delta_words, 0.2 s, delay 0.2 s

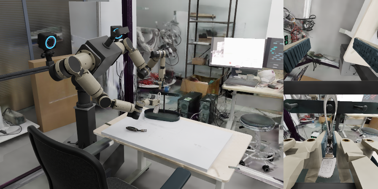R 127 741 1889, 44 26 86, 89 -4 -45, 10. L 175 738 2197, -3 100 -1, -31 -2 -95, 76. Camera 884, 0 34 94, 100 0 0

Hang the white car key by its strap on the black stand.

R right 3 away 6 tipaway 0 close 10
